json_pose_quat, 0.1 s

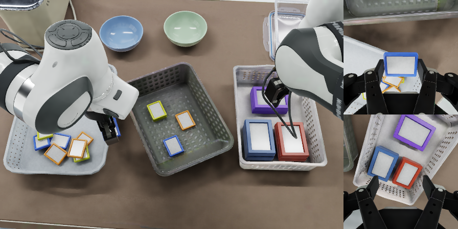R 453 -238 170, 0 -1 -100, 47 -88 0, 77. L 366 183 122, 3 0 -100, -91 -41 -3, 57. Camera 11 -2 858, 48 4 -88, 8 -100 -1
{"right": {"position": [0.453, -0.238, 0.170], "rotation": [0.003, 0.970, 0.244, -0.001], "gripper": 0.077}, "left": {"position": [0.366, 0.183, 0.122], "rotation": [0.007, -0.840, 0.543, -0.014], "gripper": 0.057}}

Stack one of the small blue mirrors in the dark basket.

{"left": {"position": [0.378, 0.133, 0.115], "rotation": [0.004, -0.849, 0.528, -0.001], "gripper": 0.042}}
